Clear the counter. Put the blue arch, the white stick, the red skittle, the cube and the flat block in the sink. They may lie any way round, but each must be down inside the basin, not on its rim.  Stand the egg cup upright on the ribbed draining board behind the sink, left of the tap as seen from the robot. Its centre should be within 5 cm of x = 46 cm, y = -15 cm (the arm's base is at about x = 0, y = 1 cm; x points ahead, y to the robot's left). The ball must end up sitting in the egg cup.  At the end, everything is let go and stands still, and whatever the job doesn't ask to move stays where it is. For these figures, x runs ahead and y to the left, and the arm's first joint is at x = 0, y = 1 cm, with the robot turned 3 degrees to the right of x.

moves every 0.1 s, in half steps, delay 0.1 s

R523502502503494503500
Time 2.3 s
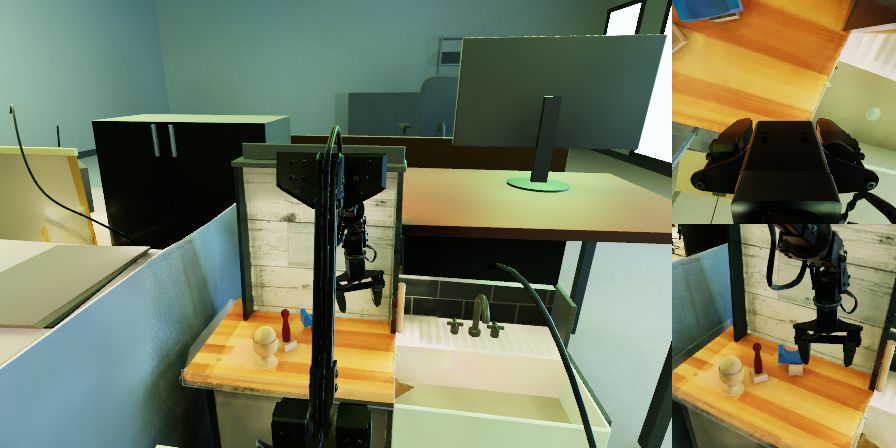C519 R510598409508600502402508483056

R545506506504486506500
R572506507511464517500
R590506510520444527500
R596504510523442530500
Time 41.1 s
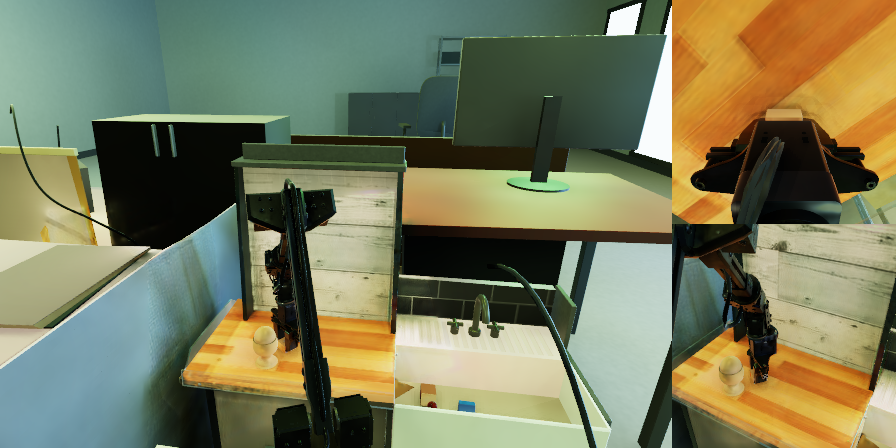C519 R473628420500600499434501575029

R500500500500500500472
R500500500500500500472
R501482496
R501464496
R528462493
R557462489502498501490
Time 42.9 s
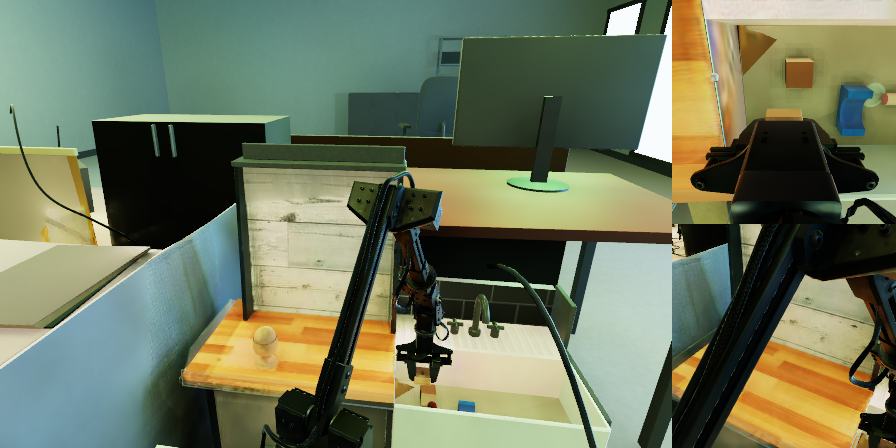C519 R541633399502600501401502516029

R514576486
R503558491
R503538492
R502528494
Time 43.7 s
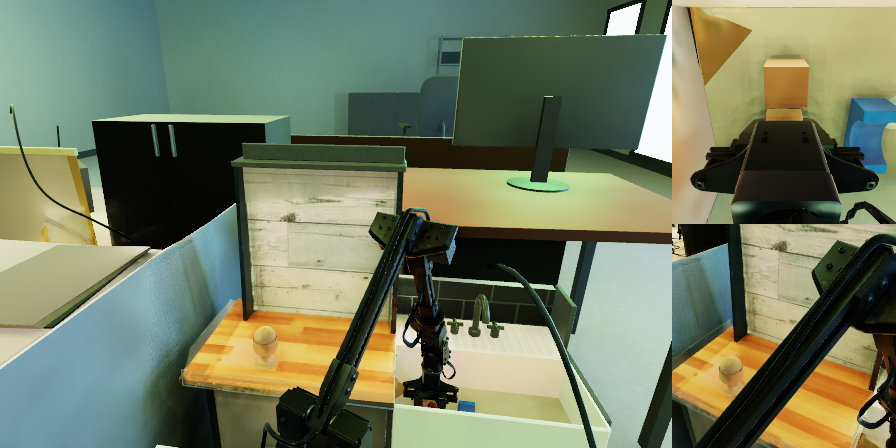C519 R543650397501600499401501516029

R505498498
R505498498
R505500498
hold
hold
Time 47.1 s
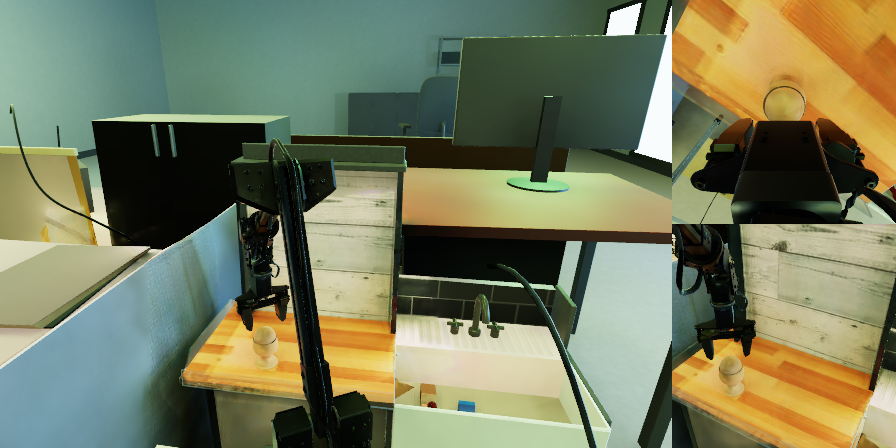C519 R466606407499600500413499450055

R497502497
hold
hold
hold
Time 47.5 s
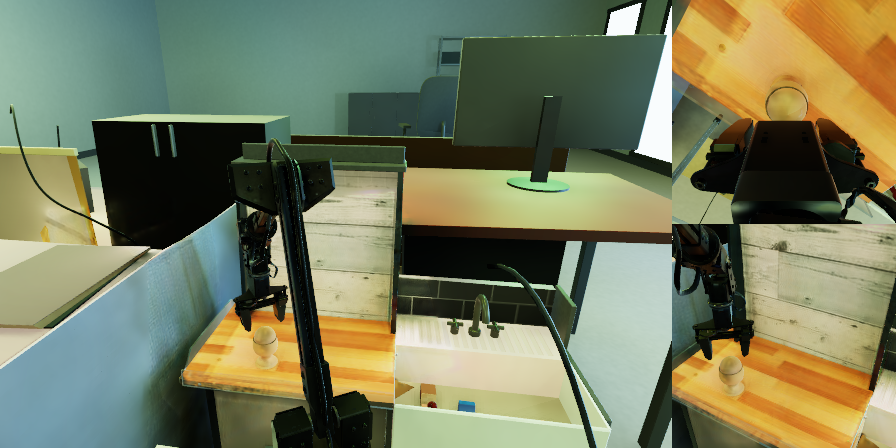C519 R465606407500600501413500450055

hold
R500522500
R503542499
R501550496
R502548494
R501536496
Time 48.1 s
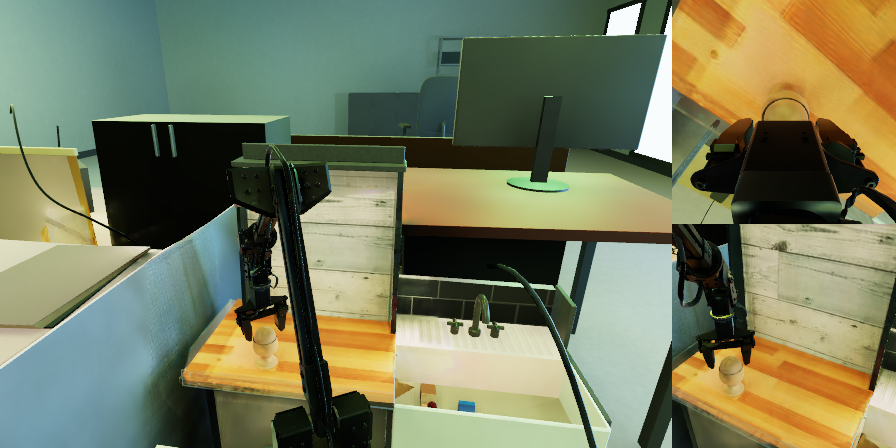C519 R465613408499600502413501450055

R502528494
R501516496
R500506496
hold
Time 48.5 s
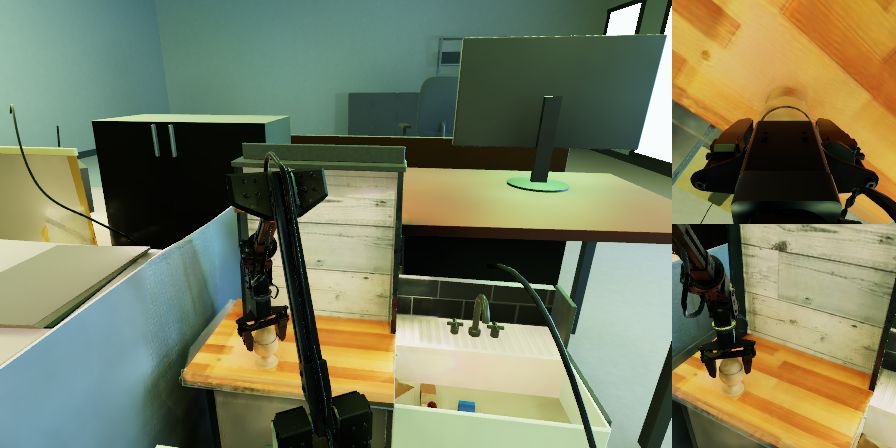C519 R465618407500600501413501450055

hold
hold
R501500498498500499460
R501500498498498499460
R501500498498500499460
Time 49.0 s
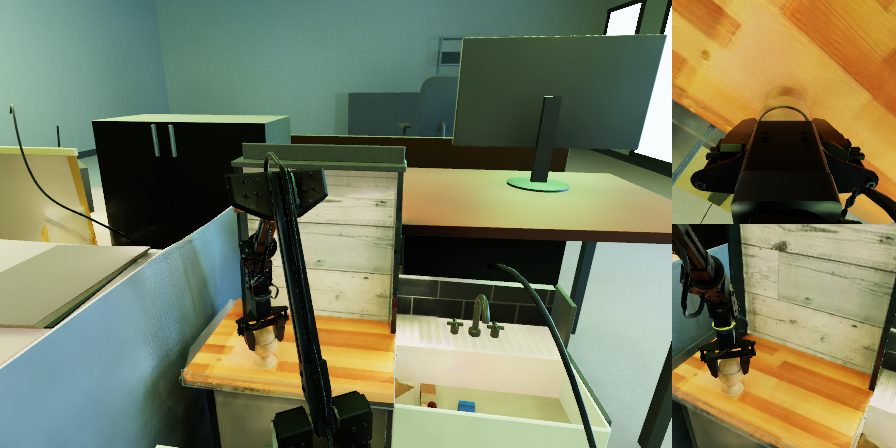C519 R465618407500600501413501450047

R500500500500500500460
R500500500500500500460
R500482500
R499462502
R523458506
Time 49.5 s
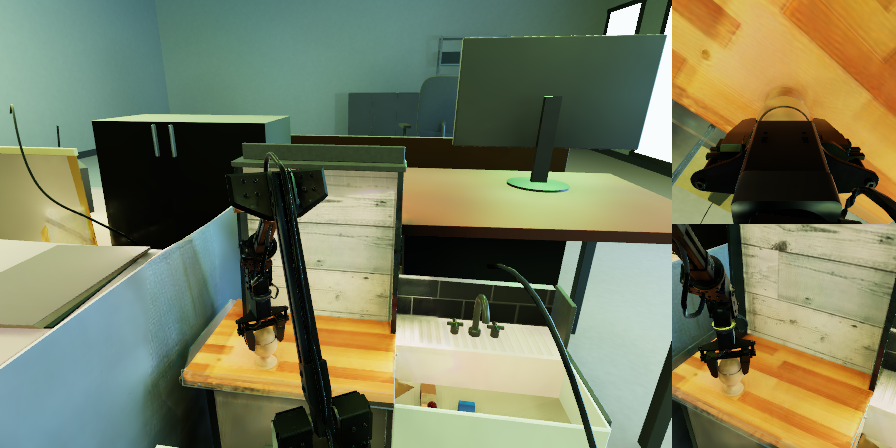C519 R465617407500600500413500450047

R550460508504504501490
R588468516504514501490
R628480517502526501490
R650486515502540501490
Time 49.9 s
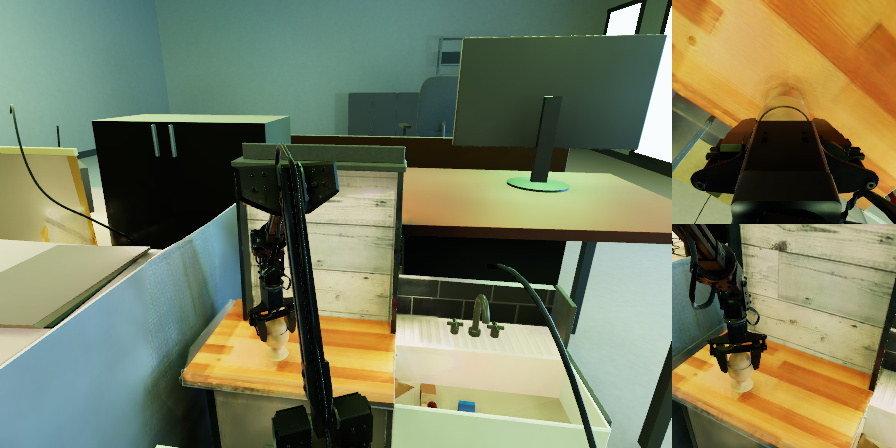C519 R474612407500600500412500452047

R660486510502548501490
R662488511502552501490
R662490511503556499490
R662490511503558499490
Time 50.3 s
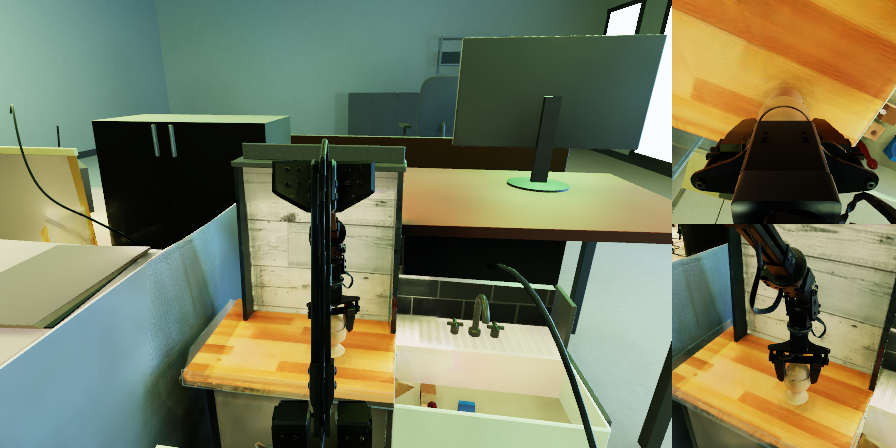C519 R501611409501600499402501479047

R662490513503558499490
R660494517502558501490
R657496524502556501490
R638500549500548500490
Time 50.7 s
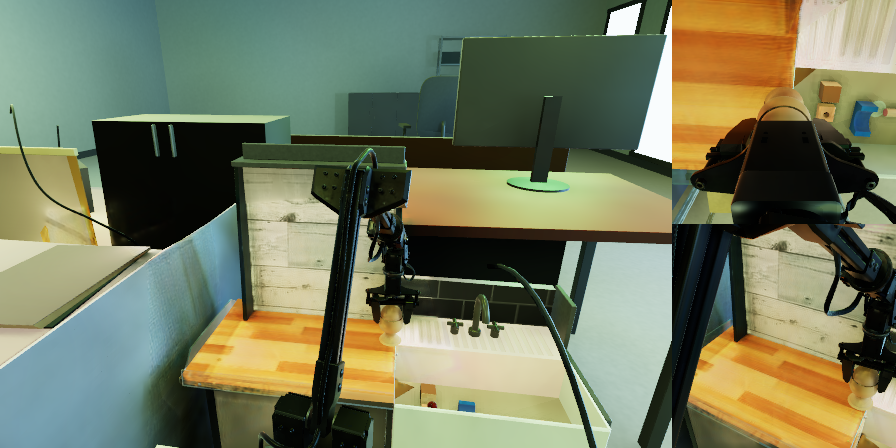C519 R529608414501600501401501514047

R619502570500540500490
R586520568500528500490
R558538558500518500490
R532550529497510501490
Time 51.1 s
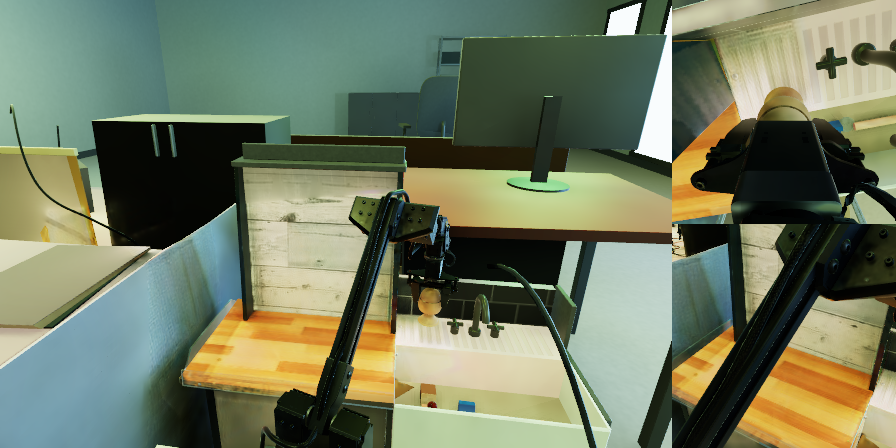C519 R548608428501600503407500537047

R516552508
R510538495
R511520498
R511506498
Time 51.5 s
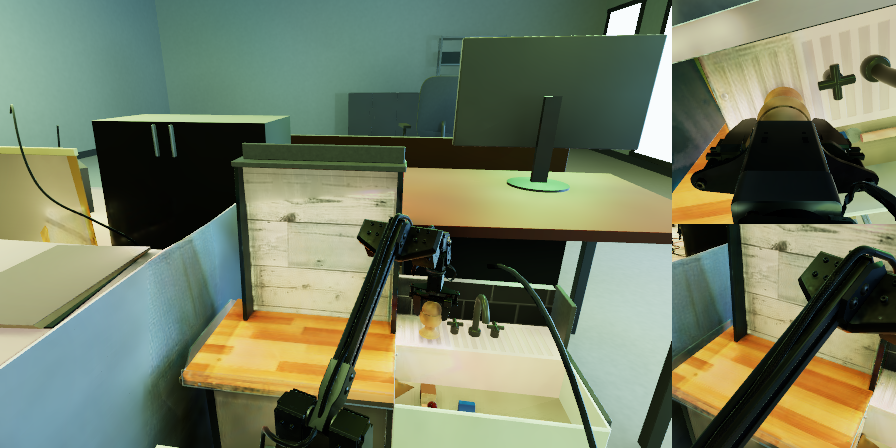C519 R549617430499600499408499538047

R511500498
R511498498
R511496500
R511498498
R511498498
R509498499
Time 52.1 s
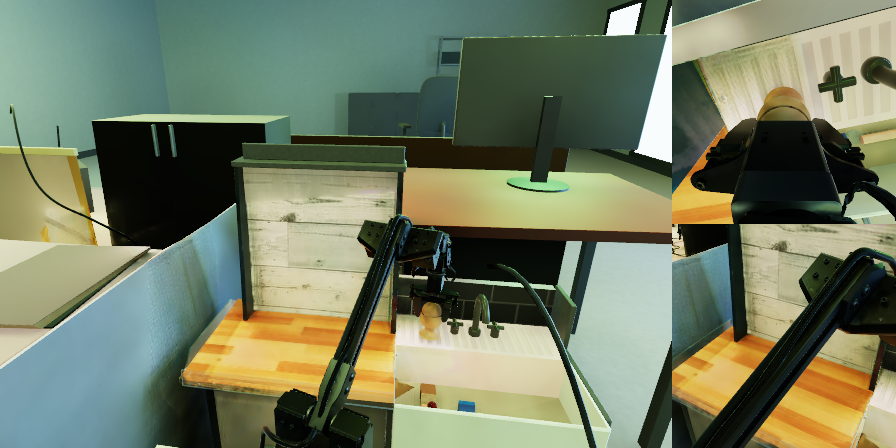C519 R549618430499600499408499538047

R507498498
R504498500
hold
hold
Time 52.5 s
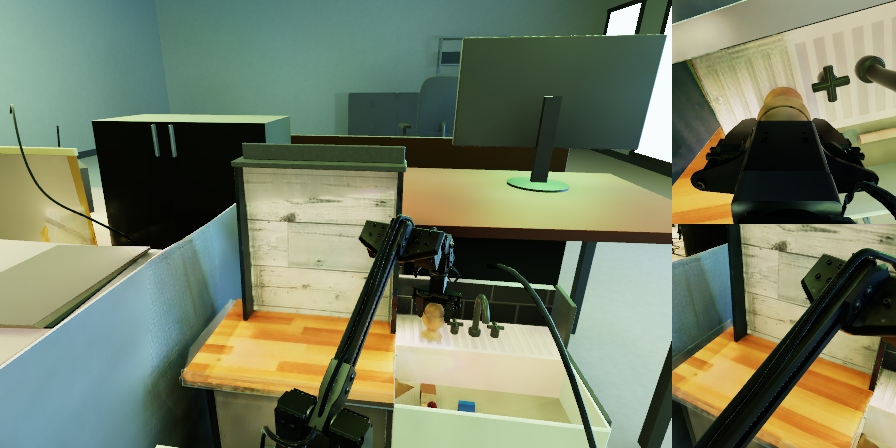C519 R551618430499600499408500540047

hold
R500498500501500498514
R499498502501500498509
R500478500500498500507
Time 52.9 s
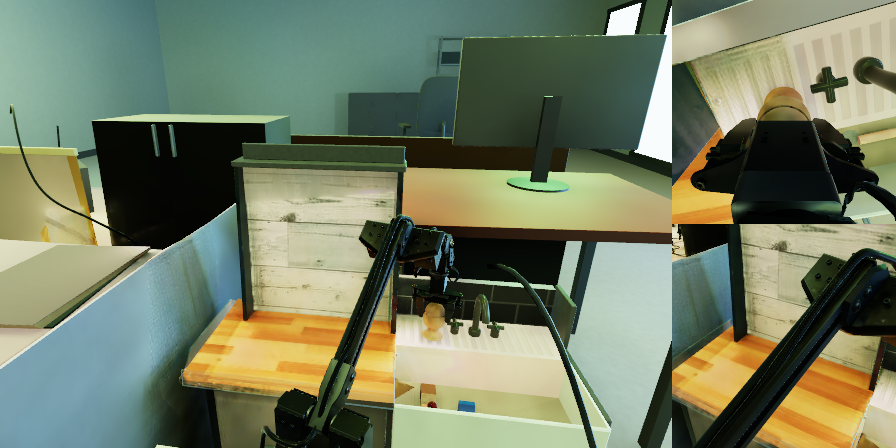C519 R551618430500600500408500540050

R500458500
R498436499
R498412499
R484412468
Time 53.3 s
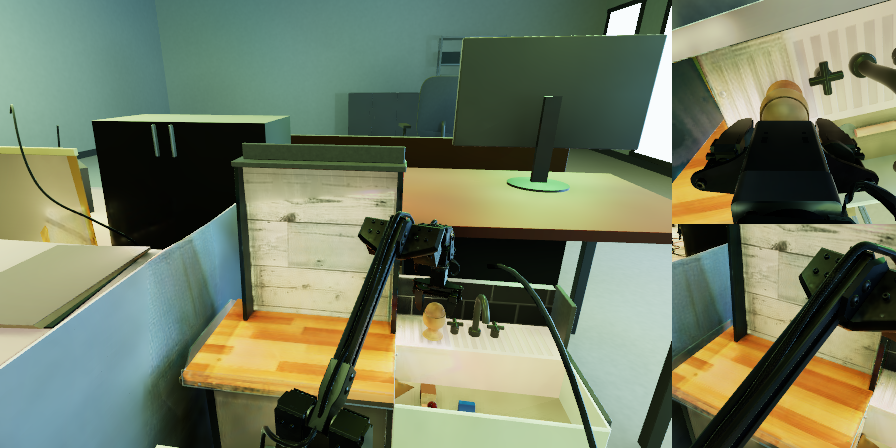C519 R551611430499600499408500540054

R472424436
R472442432
R480456446
R490474471
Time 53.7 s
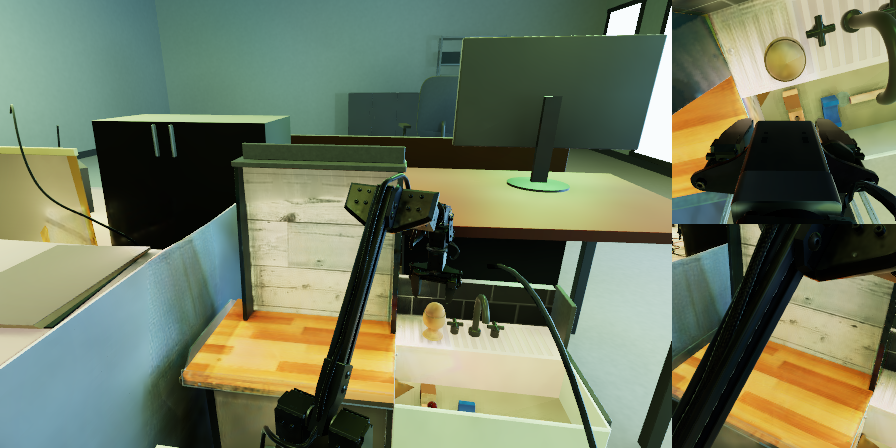C519 R546599419500600498409500540054

R495488490
R498496499
hold
hold
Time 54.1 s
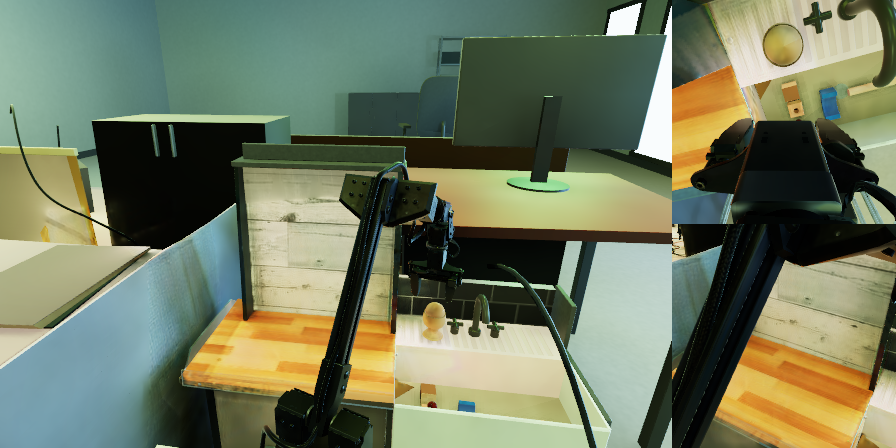C519 R545597416500600499409501541054

hold
hold
hold
hold
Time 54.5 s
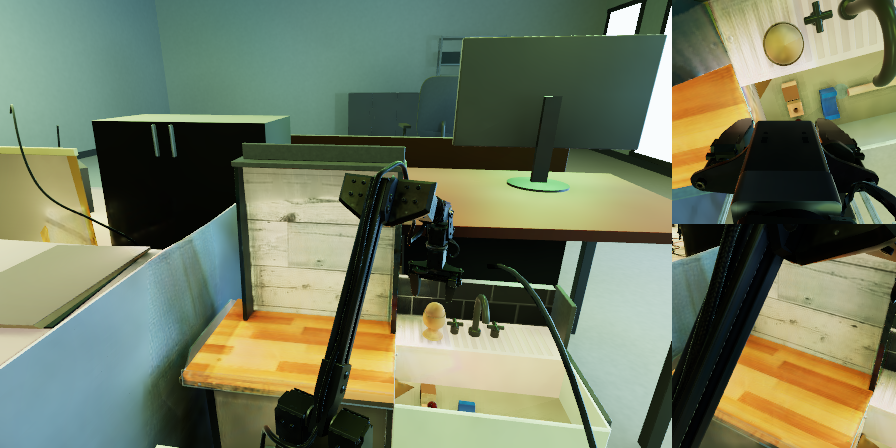C519 R545597416500600499408501540054

hold
hold
hold
hold
